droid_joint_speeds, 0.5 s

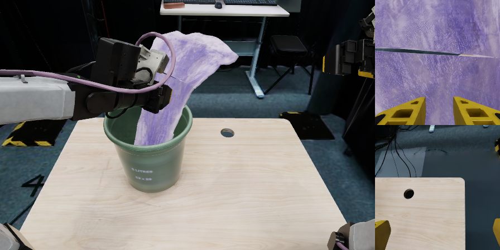R joints -24 75 85 -57 -28 -15, 333 -372 320, 75 18 -64, 11 -98 -16, 94. L joints -37 81 58 -2 -6 -2, 362 57 238, 78 -46 -43, -51 -86 -2, 24. Camera -168 9 563, 77 -3 -63, -2 -100 2

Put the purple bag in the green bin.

[0.00, 0.00, 0.00, 0.00, 0.00, 0.00, 0.00, 0.00, 0.05, -0.08, 0.09, 0.00, -0.01, 1.00]
